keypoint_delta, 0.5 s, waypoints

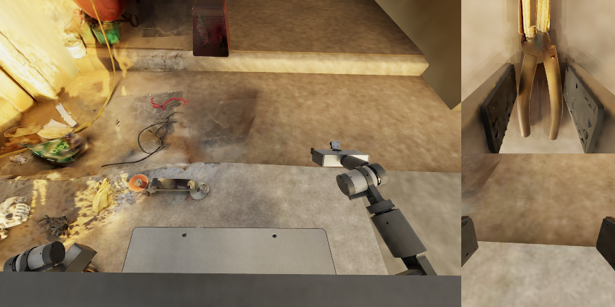R 390 671 460, 1 70 72, 100 0 -1, 86. L -538 878 41, -1 100 0, 47 0 89, 32. Base. Camera 895, 0 83 56, 100 0 0

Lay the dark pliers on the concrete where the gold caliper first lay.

R500500500500500500500500500 L499490501485500472514500529 B500500500
